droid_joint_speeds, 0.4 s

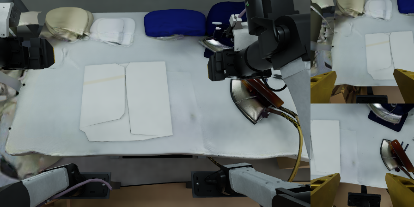R joints 7 76 88 -81 2 2, 271 -212 268, 37 2 -93, 7 -100 1, 74. L joints 14 77 99 -83 6 10, 278 289 320, 50 2 -87, 4 -100 0, 94. Camera -3 -15 699, 39 0 -92, -1 -100 0

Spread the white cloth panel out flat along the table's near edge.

[0.53, 0.14, -0.14, 0.07, 0.13, 0.46, 0.37, 0.00, 0.00, 0.00, 0.00, 0.00, 0.00, 0.00]
